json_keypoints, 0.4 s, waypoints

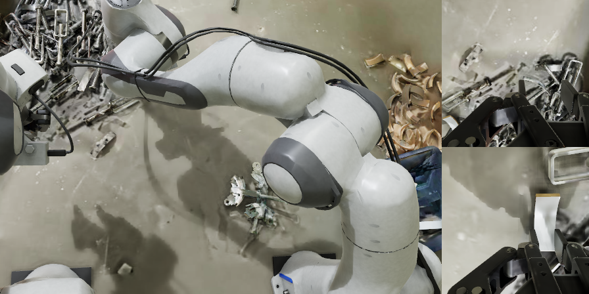R 548 142 22, 1 1 -100, -38 93 0, 23. L 335 337 202, 0 0 -100, 0 100 0, 44. Camera 111 122 1046, 21 -20 -96, -5 -98 20
{"right": {"points": [547.6, 141.4, 142.2, 556.5, 122.6, 22.1, 540.5, 162.0, 22.3]}, "left": {"points": [334.2, 337.2, 322.1, 334.6, 369.2, 202.1, 334.5, 305.5, 202.1]}}

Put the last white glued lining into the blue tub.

{"right": {"points": [513.4, 74.0, 222.6, 515.3, 65.3, 102.6, 508.3, 84.0, 102.7]}, "left": {"points": [334.3, 337.2, 322.2, 334.4, 368.8, 202.2, 334.4, 305.7, 202.2]}}
